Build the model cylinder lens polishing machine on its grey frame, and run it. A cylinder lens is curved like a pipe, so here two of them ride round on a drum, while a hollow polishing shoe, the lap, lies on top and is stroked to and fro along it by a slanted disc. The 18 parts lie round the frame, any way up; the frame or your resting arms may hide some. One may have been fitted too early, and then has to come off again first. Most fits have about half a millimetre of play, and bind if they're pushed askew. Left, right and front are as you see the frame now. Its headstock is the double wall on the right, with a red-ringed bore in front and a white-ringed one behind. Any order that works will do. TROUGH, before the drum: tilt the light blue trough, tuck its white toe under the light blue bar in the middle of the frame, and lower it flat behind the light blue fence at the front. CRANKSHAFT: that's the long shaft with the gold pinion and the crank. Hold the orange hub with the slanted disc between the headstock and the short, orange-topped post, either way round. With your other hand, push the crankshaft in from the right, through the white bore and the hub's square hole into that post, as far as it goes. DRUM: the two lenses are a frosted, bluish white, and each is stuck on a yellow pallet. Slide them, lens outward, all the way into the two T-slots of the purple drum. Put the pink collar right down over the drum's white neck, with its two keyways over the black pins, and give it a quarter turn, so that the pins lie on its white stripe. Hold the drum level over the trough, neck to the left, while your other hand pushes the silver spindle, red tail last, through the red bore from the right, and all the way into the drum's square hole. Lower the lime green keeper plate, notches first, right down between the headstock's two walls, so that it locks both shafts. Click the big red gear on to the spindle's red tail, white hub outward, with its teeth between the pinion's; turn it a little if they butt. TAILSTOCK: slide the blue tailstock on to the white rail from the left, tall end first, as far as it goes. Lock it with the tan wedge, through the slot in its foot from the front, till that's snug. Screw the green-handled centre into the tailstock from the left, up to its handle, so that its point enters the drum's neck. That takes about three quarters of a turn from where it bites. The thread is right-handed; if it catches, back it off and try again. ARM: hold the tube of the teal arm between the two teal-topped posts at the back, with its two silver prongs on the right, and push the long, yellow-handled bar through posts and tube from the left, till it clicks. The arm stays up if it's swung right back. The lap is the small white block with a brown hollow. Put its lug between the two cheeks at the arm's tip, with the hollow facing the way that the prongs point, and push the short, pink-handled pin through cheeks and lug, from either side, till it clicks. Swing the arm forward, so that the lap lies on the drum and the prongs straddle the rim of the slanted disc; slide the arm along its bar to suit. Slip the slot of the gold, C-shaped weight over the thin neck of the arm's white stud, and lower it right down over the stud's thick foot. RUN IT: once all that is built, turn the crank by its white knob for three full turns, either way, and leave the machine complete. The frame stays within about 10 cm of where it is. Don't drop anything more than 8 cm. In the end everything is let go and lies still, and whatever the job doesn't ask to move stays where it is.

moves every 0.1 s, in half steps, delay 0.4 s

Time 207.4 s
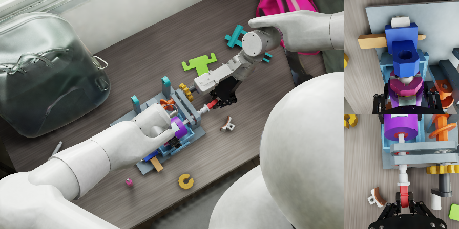C572 R530790354461588472443502582014e620685356 L498791334518596519444494583060e442684273

R491500495
R492500493
R491500492499500502490
R491498492495498497490
R491498492491498495490
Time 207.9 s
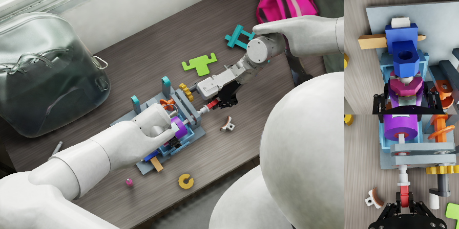C572 R530790354458588477444495583014e622685355 L498791334518597519444494583060e442684273

R491498492494498499490
R491498492
R491498492
R491498492
R491498492
